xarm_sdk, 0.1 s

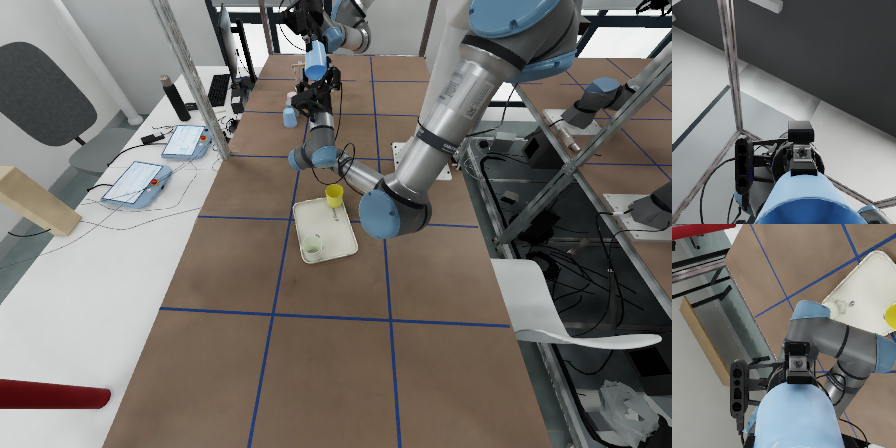R 477 144 544, -11 84 -53, -47 -52 -72, 65. L 472 166 530, 11 -84 53, -88 17 45, 88. Camera 377 1052 914, 3 -58 -82, -100 -4 -1
right.set_servo_cartesian([476.7, 144.5, 543.9, -126.5, 26.9, -10.9])
right.set_gripper_position(628)
left.set_servo_cartesian([472.4, 166.4, 530.0, 40.5, -45.8, 47.5])
left.set_gripper_position(848)

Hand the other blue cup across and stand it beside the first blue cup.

right.set_servo_cartesian([476.7, 143.2, 563.8, -126.5, 26.9, -10.8])
right.set_gripper_position(242)
left.set_servo_cartesian([470.5, 180.4, 539.0, 40.5, -45.7, 47.4])
left.set_gripper_position(850)
